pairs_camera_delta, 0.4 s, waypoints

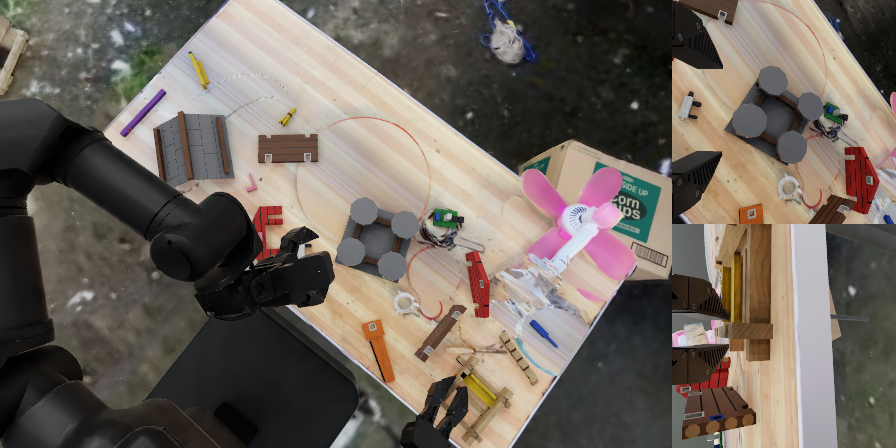R 264 360 889, 60 -52 60, -72 -68 13, 26. L -34 69 779, 38 -15 91, 24 97 6, 84. Camera 985, 0 -18 -98

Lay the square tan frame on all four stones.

R: position x=+9 y=-7 z=+7 rotation rx=+0.1 ry=+0.0 rz=+0.1 grip=-1 | L: position x=+0 y=+0 z=+0 grip=+1
